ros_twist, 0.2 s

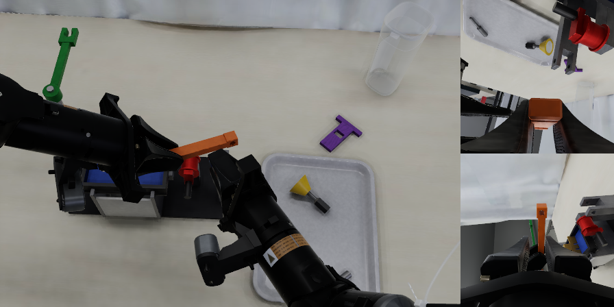R 268 -8 218, 81 56 -16, -16 -5 -99, 20. L 284 61 208, 21 -73 -65, 90 40 -16, 16. Camera -15 -45 743, 50 4 -86, 8 -100 0

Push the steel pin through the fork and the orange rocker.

right_twist: {linear: {x: 0.008, y: -0.057, z: -0.122}, angular: {x: -0.48, y: 0.67, z: 0.21}}
right_gripper: {position: 0.020}
left_twist: {linear: {x: 0.074, y: 0.028, z: -0.068}, angular: {x: 0.16, y: -0.49, z: -0.56}}
left_gripper: {position: 0.000}
